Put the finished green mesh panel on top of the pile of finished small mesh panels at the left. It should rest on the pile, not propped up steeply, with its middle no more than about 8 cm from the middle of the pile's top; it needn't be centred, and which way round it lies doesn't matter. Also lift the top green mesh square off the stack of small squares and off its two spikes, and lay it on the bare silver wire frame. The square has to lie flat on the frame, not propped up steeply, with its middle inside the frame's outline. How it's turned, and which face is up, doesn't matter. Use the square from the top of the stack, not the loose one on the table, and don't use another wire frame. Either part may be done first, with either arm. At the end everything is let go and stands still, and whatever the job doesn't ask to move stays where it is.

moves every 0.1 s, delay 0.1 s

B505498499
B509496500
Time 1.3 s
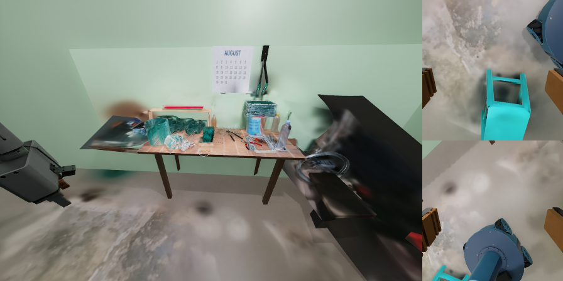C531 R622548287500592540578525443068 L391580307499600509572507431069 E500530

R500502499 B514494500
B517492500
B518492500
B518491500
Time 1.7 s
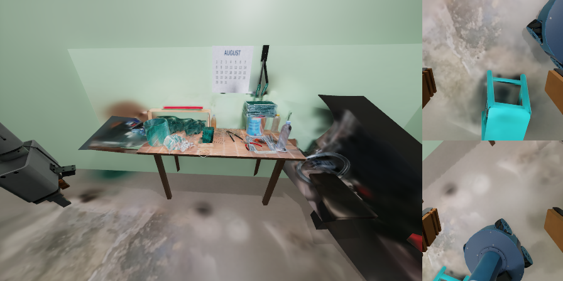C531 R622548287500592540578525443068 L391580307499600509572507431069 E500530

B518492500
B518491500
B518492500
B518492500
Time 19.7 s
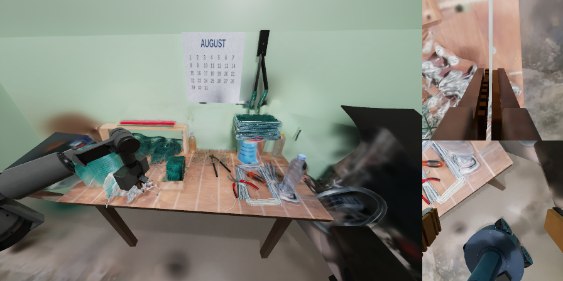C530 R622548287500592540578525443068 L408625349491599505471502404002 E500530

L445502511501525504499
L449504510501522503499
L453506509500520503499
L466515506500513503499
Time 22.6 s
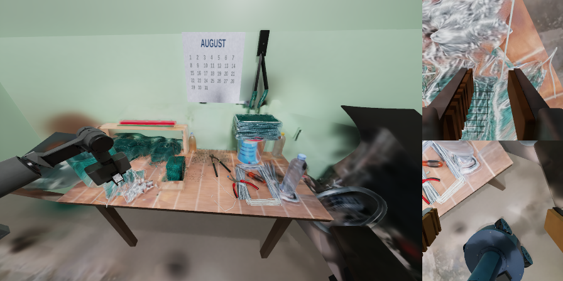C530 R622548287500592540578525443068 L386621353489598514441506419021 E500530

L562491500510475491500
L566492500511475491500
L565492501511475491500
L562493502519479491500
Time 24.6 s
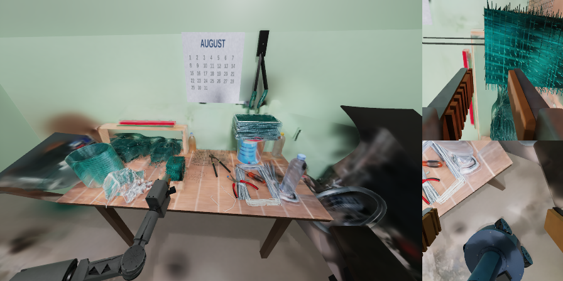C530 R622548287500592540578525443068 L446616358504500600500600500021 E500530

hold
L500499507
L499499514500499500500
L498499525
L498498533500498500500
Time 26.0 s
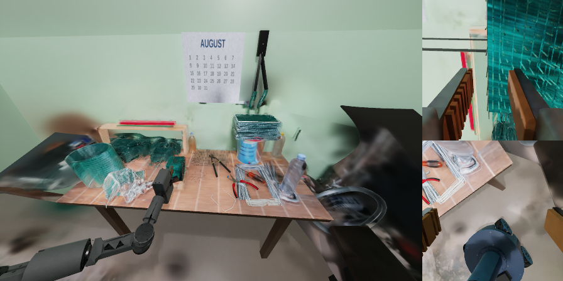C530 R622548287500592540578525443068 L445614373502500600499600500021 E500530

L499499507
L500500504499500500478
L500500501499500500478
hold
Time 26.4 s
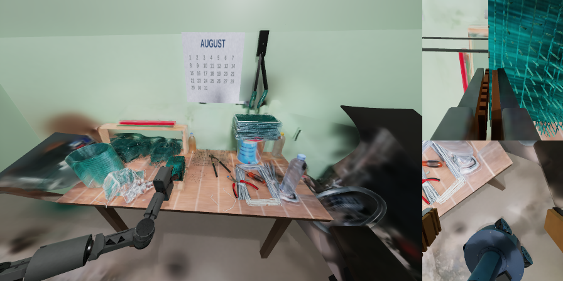C530 R622548287500592540578525443068 L445614375501501600500600499001 E500530

hold
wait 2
L500493501
L500486502
L501475502
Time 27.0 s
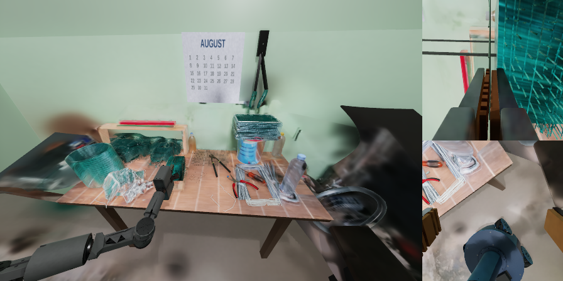C530 R622548287500592540578525443068 L445612376502501600500600499001 E500530

L500467503
L500464503
L500464503
L500464503
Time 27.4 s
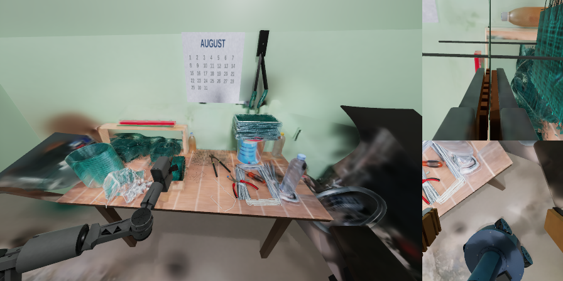C530 R622548287500592540578525443068 L446596377502501600500600499001 E500530

L500464504
L500465504
L500466503
L500475502
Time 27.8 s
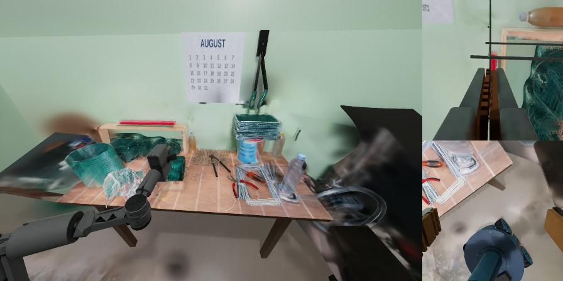C530 R622548287500592540578525443068 L446583378502501600500600499001 E500530

L500484501
L500493501
hold
hold
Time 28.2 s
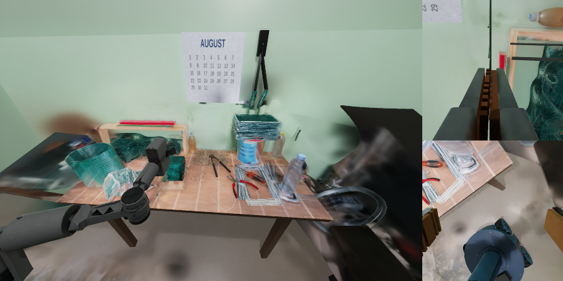C530 R622548287500592540578525443068 L446577379502501600500600499001 E500530

hold
L504500496
L509500492
L521499484500503499500
L530498476500504499500
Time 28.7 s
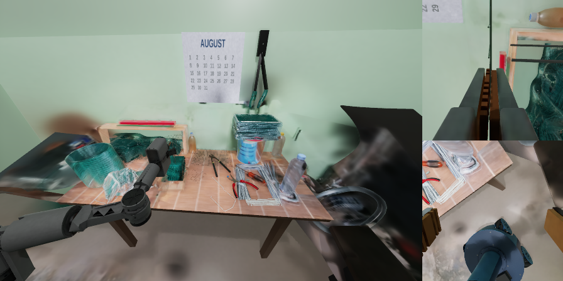C530 R622548287500592540578525443068 L449577375503501600501600499001 E500530

L540499469500505500500
L546502466500506500500
L547516468498507500500
L546529472496507501500
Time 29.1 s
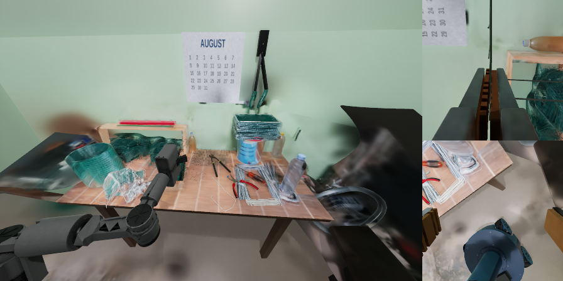C530 R622548287500592540578525443068 L465578364510501599500600499001 E500530

L541541478495506501500
L538548482494506501500
L537551483494506501500
L537551483494506501500
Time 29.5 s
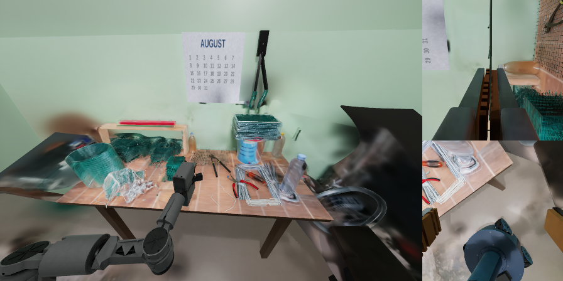C530 R622548287500592540578525443068 L482596355519509598498600491001 E500530

L537550484494506501500
L536550484494506501500
L536551483494506501500
L537550483494505501500
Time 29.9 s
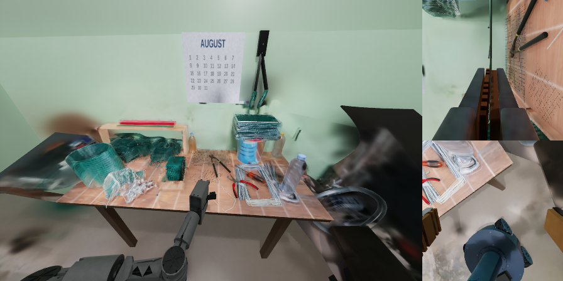C530 R622548287500592540578525443068 L497617348527518595495598483001 E500530

L532547486495504501500
L526544488496504501500
L516537493498503501500
L510530496
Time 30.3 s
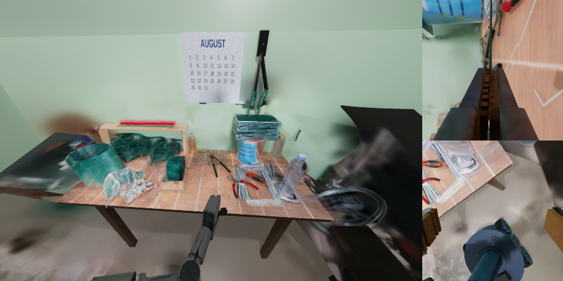C530 R622548287500592540578525443068 L509637343532524591492597477001 E500530

L505521498
L503513499
L501506500
hold
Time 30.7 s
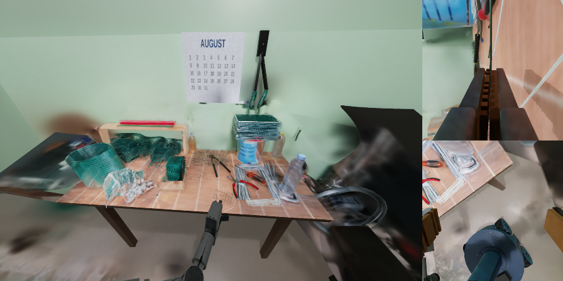C530 R622548287500592540578525443068 L511644342533524591492597477001 E500530

hold
hold
L501500500499500500514
L500500500499500500513
L500500500500500500505
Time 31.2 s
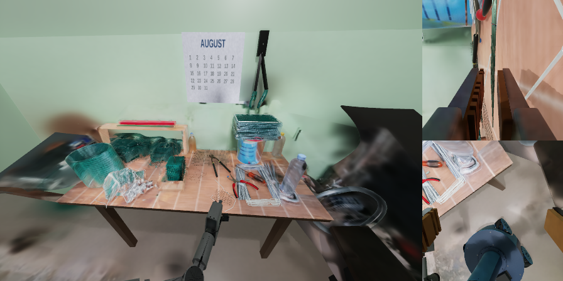C530 R622548287500592540578525443068 L511645342533525591492597476011 E500530

hold
hold
hold
L498499495
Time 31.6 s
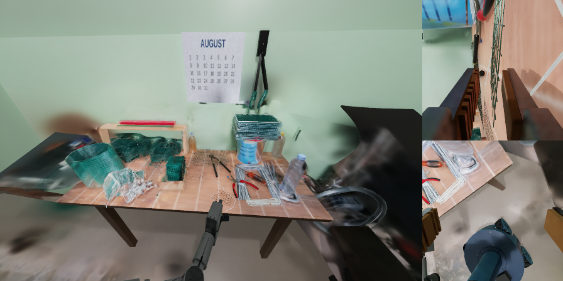C530 R622548287500592540578525443068 L511645342533525591492597477014 E500530

L496497490
L494490483
L492484478
L492473480500500500511
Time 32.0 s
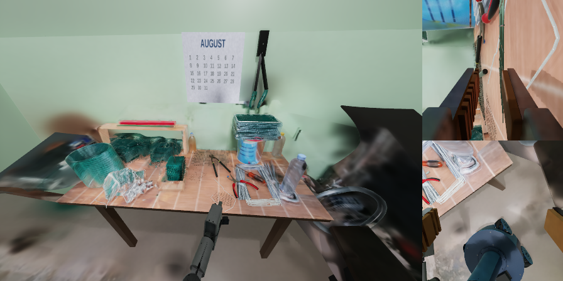C530 R622548287500592540578525443068 L510640335533525591492597477014 E500530

L493464483500500500511
L495466487500500499514
L496471490500500499511
L497481494500500500513
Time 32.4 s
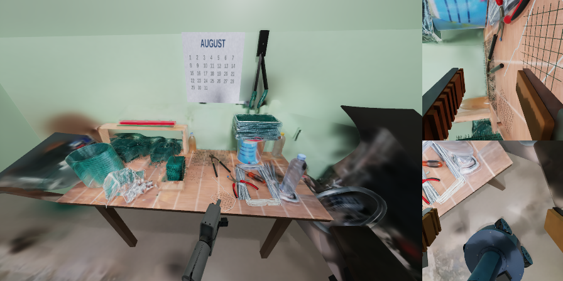C530 R622548287500592540578525443068 L508628330533524591492597477033 E500530

L498489496500500500510
L499495498
hold
hold
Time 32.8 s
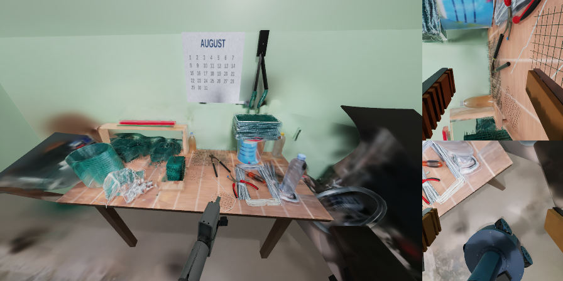C530 R622548287500592540578525443068 L507623328534524591492597477044 E500530

hold
hold
hold
hold
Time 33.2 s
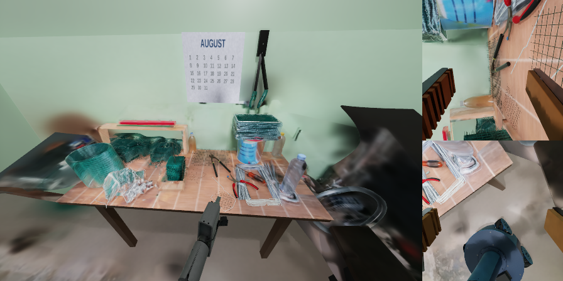C530 R622548287500592540578525443068 L507623328534524591492597477044 E500530

hold
hold
hold
hold
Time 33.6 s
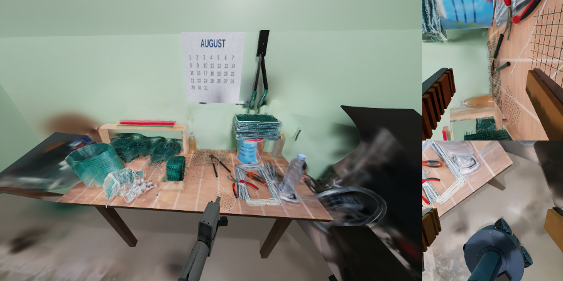C530 R622548287500592540578525443068 L507623328534524591492597477044 E500530

hold
hold
hold
hold
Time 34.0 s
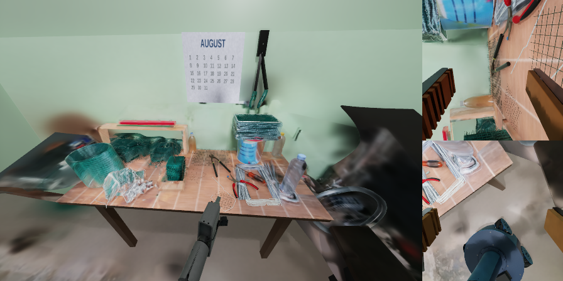C530 R622548287500592540578525443068 L507623328534524591492597477044 E500530

done
